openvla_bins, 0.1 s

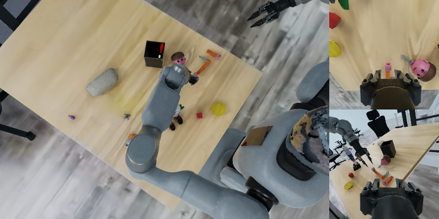R 393 -397 1289, -82 43 38, -16 -81 57, 44. L 139 -163 1351, 37 -15 92, -75 -62 20, 39. Camera 1356, -1 -22 -97

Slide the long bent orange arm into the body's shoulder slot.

123 120 125 138 130 126 113 128 128 128 128 128 128 98
